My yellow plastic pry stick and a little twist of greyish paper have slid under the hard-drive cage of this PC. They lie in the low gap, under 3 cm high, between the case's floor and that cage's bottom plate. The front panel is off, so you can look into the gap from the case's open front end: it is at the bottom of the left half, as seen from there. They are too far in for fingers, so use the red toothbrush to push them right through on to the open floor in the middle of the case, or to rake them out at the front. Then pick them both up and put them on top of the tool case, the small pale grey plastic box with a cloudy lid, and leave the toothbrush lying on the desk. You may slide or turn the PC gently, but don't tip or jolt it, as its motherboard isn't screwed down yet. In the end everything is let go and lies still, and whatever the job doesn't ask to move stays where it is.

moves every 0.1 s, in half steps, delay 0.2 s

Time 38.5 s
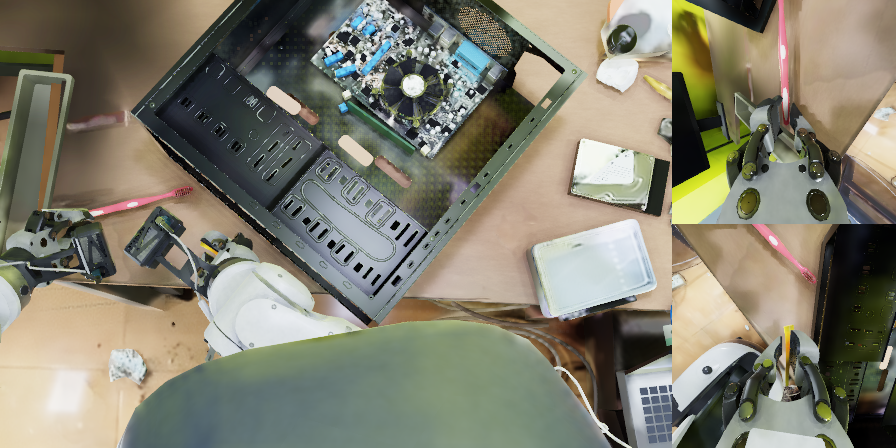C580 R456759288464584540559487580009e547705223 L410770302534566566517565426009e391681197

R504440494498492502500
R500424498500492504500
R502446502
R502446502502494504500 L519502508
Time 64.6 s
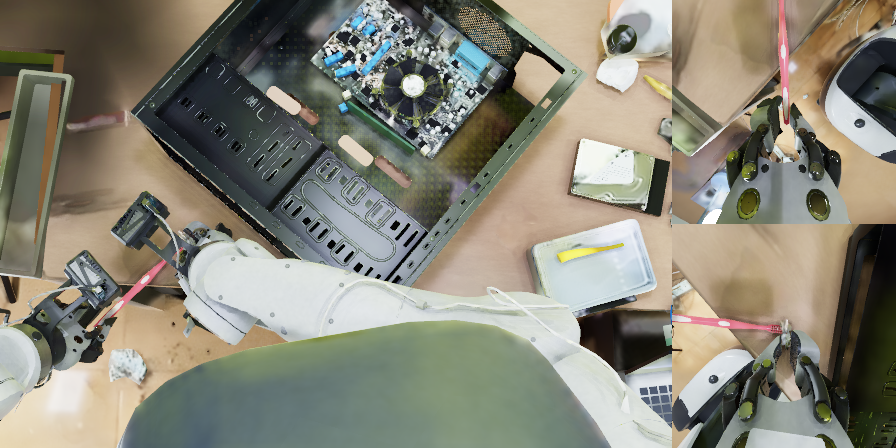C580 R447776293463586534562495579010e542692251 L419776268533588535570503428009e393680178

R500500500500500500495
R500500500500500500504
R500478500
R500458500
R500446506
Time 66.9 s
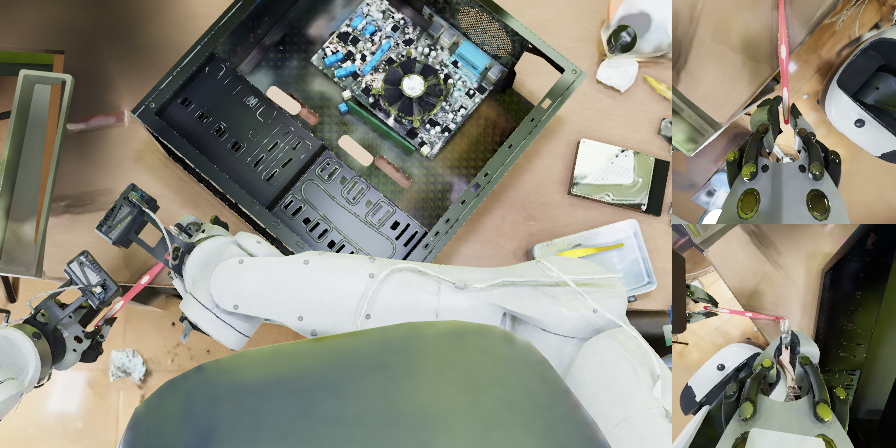C580 R450752290461586534558495581009e552688259 L419776268533588535570503428009e393680178

R508446497502494502500e519494510
R508448495502494502500e515494507 L495496510500508500492
R511438489502494502500 L490492519500516500492
R511426487504492502500 L484490529502518502492
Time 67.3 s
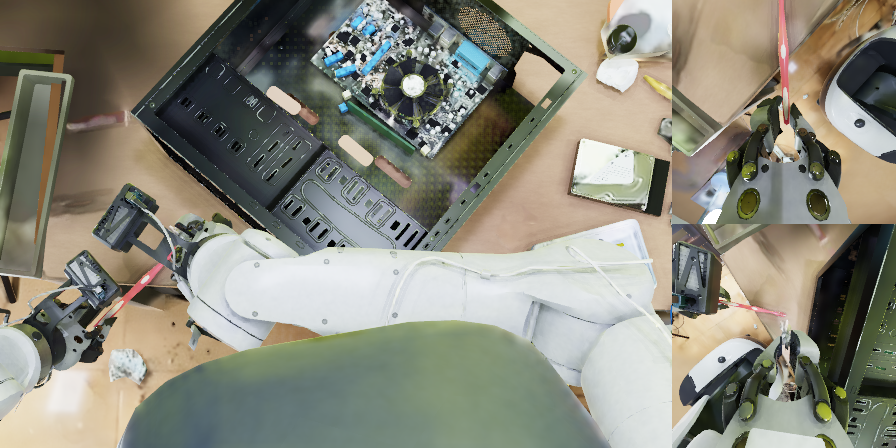C580 R452740289459585533554494584009e557686263 L419776268533588535569503427009e393680179

R508444497 L486494521502512502492
R516448495502494502500 L488496523500512502492
R527444490500492502500 L488496525500518500492e482488545
R529438492502490502500 L487492533502518500492e478484548
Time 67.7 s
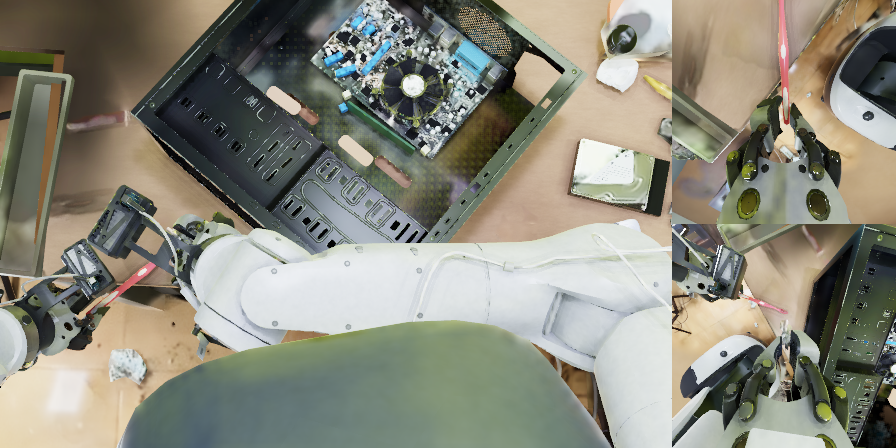C580 R454729286457584532550493586009e560683266 L417774271536588531560503420009e391679184

R546462496502490500500e553470520 L481498533502520504492
R564482497502488500500e573474514 L487500537504522502492
R576494502502488498500 L489500539504522500492
R576498502500488498500 L491500539502522500492e493486564
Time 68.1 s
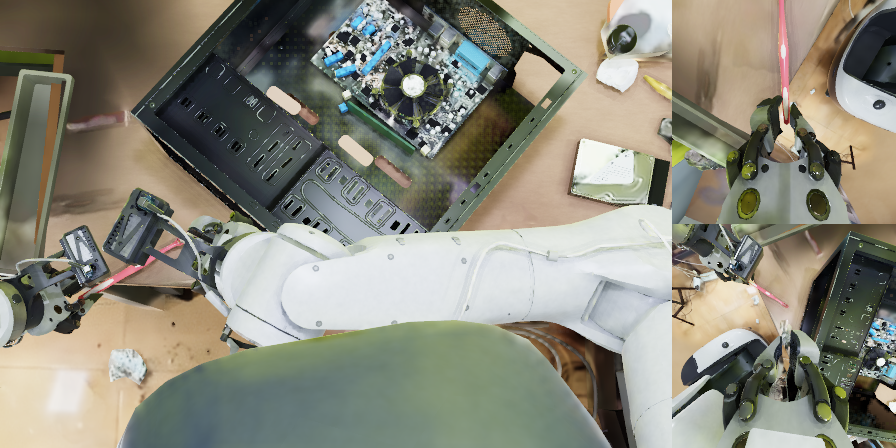C580 R462719284454584529544494590009e569679269 L414774277540588526548504412009e388678193

R576500502500490500500 L491500541502520502492e491482567
R578504500500490500500 L487502541504522504492
R558506499498492498500 L492500529502516500492
R558504501498492498500 L498500526502514500492
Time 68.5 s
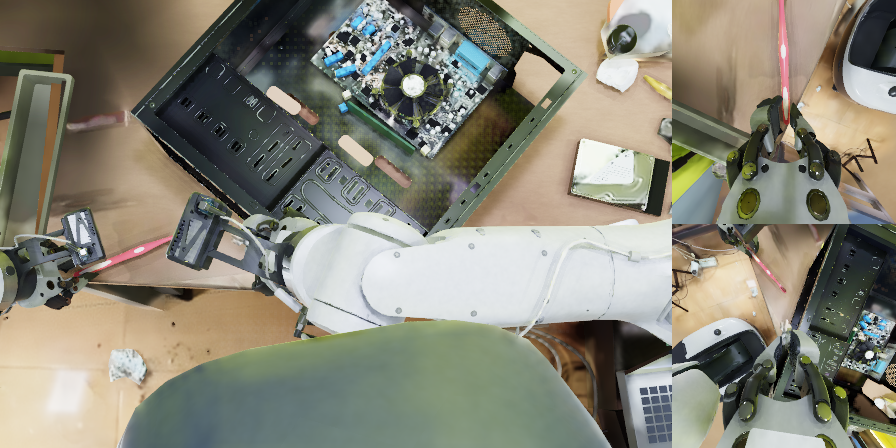C580 R476719284452584525535493593009e584675267 L413774285544587521534506406009e388676205

R564502497498490500500 L498502528502516500492e502484550
R578506498498490498500 L499502532502516500492e505482561
R558506499500494498500 L494502524502512502492
R558506501500494500500 L498502520502510502492
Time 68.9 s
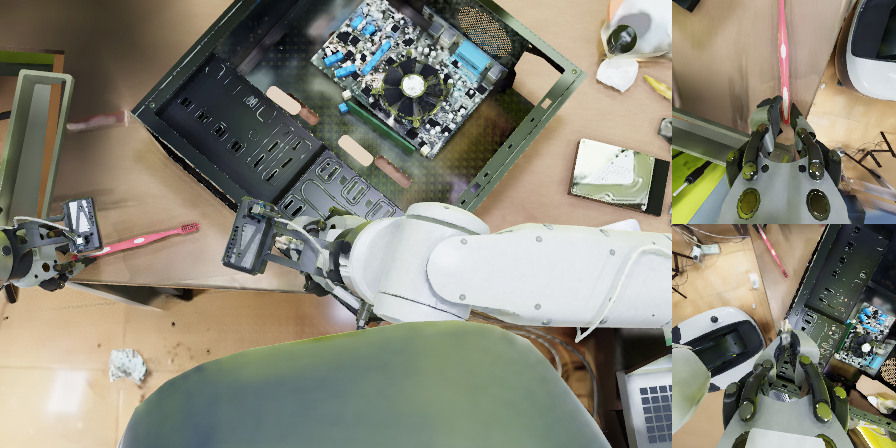C580 R488719283451585520528494596009e598672263 L412774290546587517523507403009e389675214

R565504495498488500500 L501504518502510500492
R580506500498490498500 L502502522502510498492
R558504501 L501502516502508500492
R560506499500494498500 L501502512e504488526
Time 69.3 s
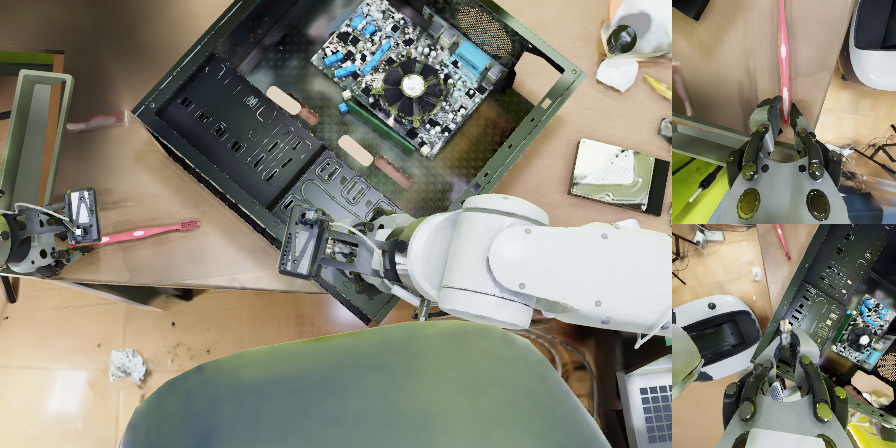C580 R500719282449585516520494598009e610667256 L411775294547587515515508401009e391673221

R565504493498488498500 L503504508500504500492e504488524
R580506498498490498500 L498504506500506502492
R558504501 L500504506
R560506501498494498500 L504504504
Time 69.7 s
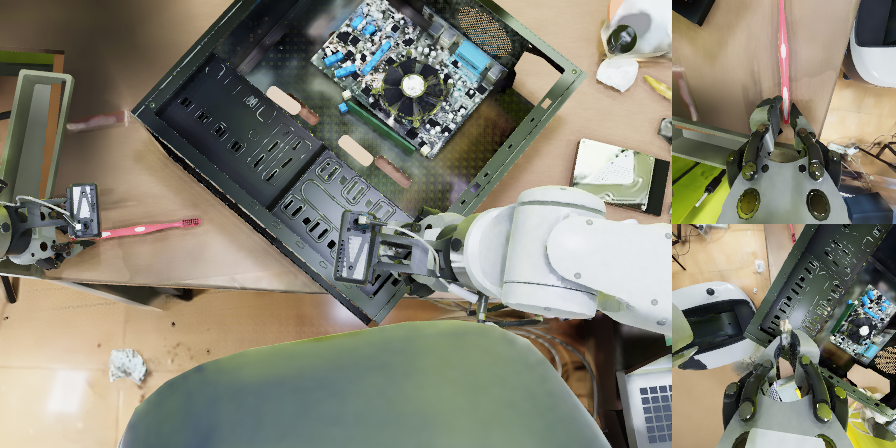C580 R513720282449585512513494599009e619660248 L411775296548587513511509401009e392672226

R565504495498488498500 L502504502
R580506500500492498500 L502502502
R560504503500496498500
R562506501498494496500 L504502500e499490510
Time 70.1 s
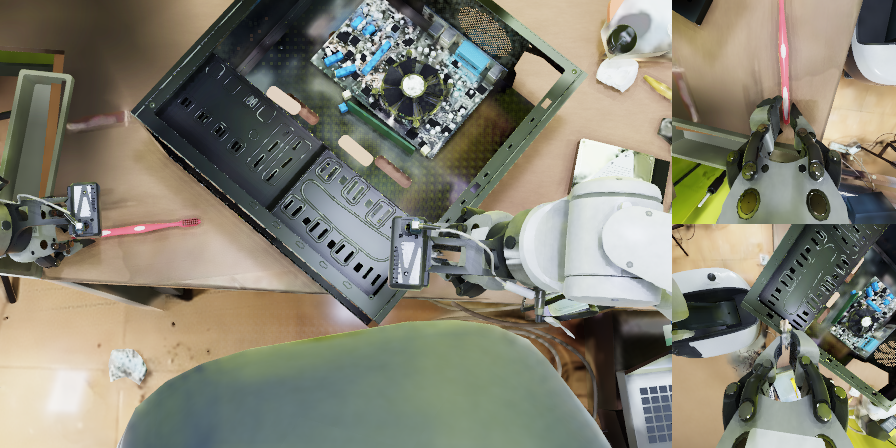C580 R525720281448585508505494600009e627653240 L411776296548587513510509401009e393672227

R566504497498490498500 L504502500e499488512
R580506502500492498500
R560506503500494498500
R560514501498494498500
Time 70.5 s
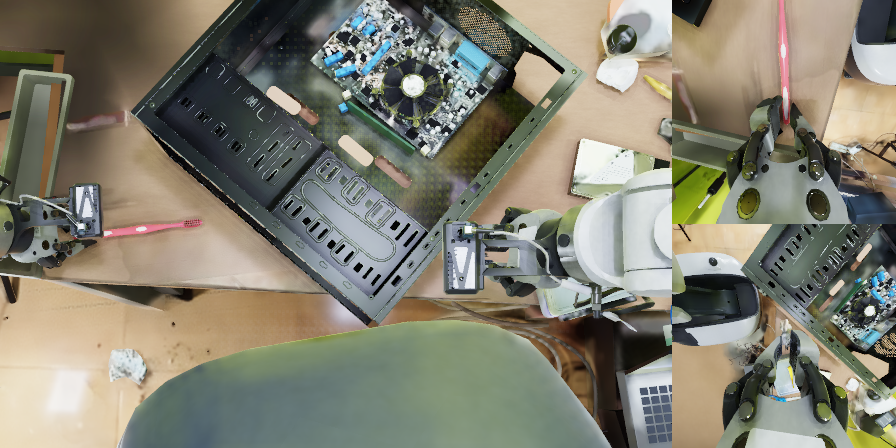C580 R537721280448586504498495600009e631646232 L412776296548587513510509401009e393671228

R564518497498492500500
R578524498498494498500
R550518496
R546528496496498498500
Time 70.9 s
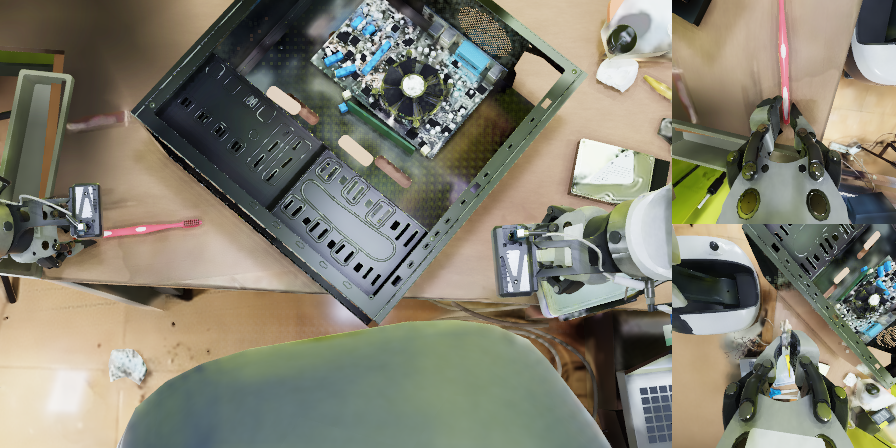C580 R549723281448586501492494599009e633641227 L412776296548587513510509401009e393670229

R551540494496492498500 Le499490510
R564550497496494498500 Le499488512
R541532495
R539536495498500498500
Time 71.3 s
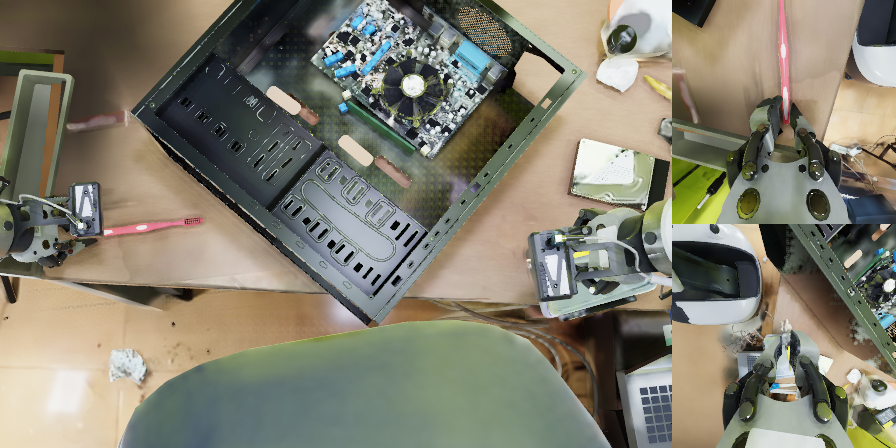C580 R559728280449586498487495599009e634639224 L412776296548587513510510401009e393670229

R543548495498496500500
R553560494
R535546493496498500500
R535546495498496500500
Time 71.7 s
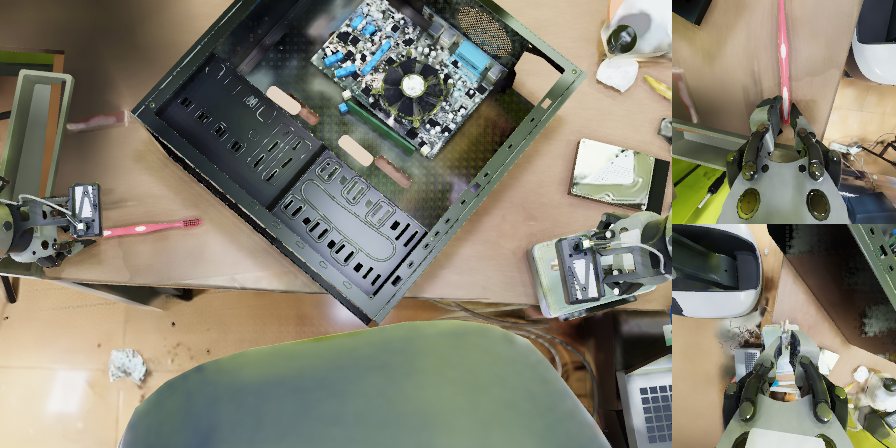C580 R568736281450586497485495599009e634639224 L412776296548587513510509401009e392669230

R540552497
R549560494498498498500
R533544493 Le501492510
R529542494496498500500 Le501490510
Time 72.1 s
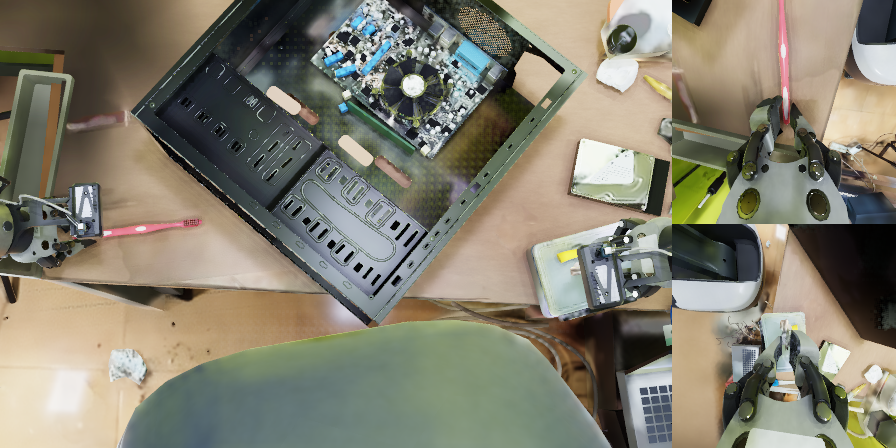C580 R576746280450587496483495598009e633641226 L412776296548587513510509401009e392669230

R530546496498496500500
R530546496
R523538494498498500500
R514528495
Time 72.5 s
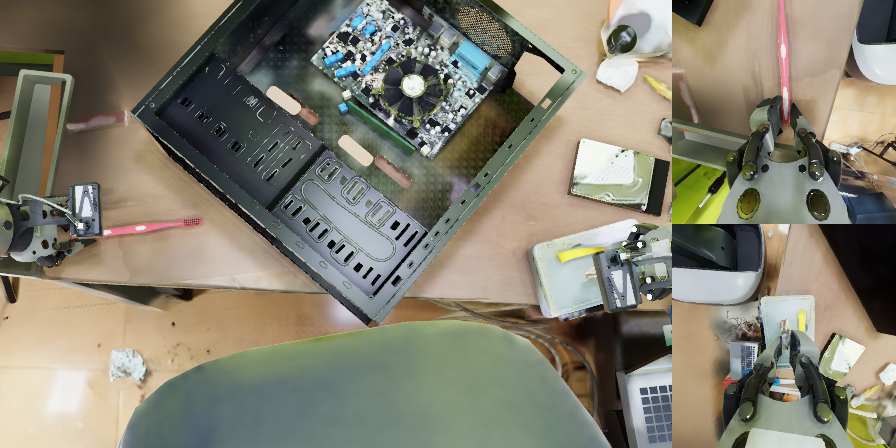C580 R583754280451587494481495598009e632645228 L412776296548587513510510401009e392668231

R506526496
R500524496
R498522496
R496520496
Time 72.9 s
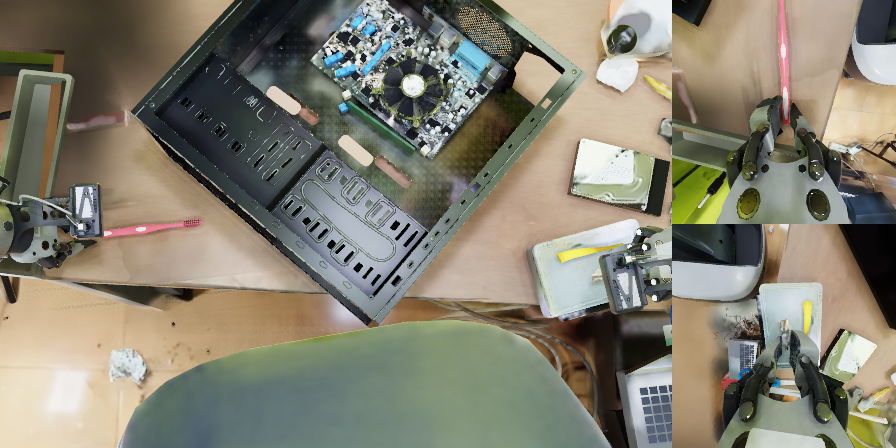C580 R586759280451587494480496598009e632647230 L412776296548587513510509401009e392667231

R496518496 Le501492510
R498518494 Le501492510
R498518496
R498514496
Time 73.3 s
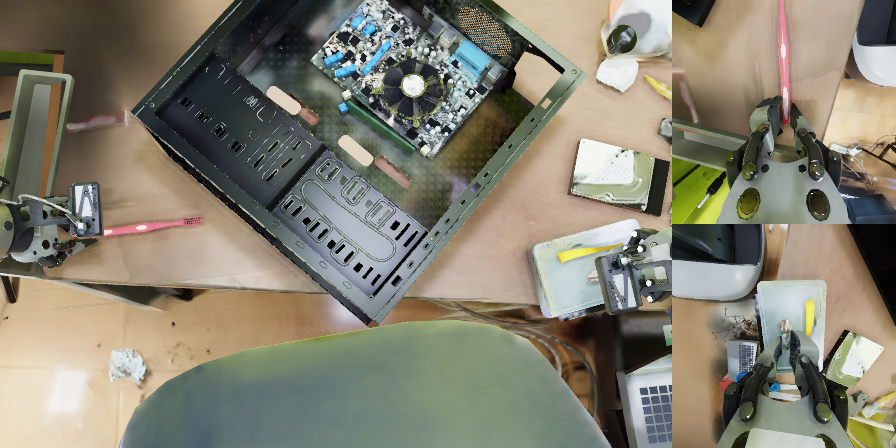C580 R586762280451587494480496598009e631649231 L412776296548587513511510401009e392667232

R496508496
R498506496
R498504496
R498504496
